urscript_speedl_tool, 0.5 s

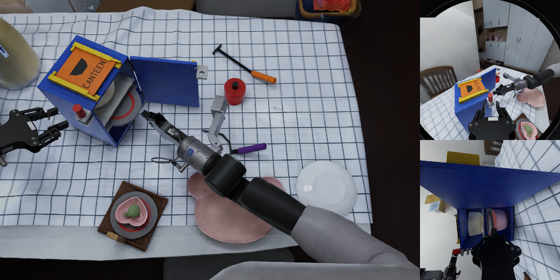R -155 750 365, -75 20 63, 16 98 -13, 0. L -300 604 284, 72 37 59, 63 0 -78, 32. Camera 856, 0 93 37, 100 0 0

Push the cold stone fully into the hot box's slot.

speedl(in_tool([-0.009, -0.005, 0.024, 0.00, 0.00, 0.00]), a=5) # right
rq_move(255) # right
speedl(in_tool([0.000, 0.000, 0.000, 0.00, 0.00, 0.00]), a=5) # left
rq_move(132) # left
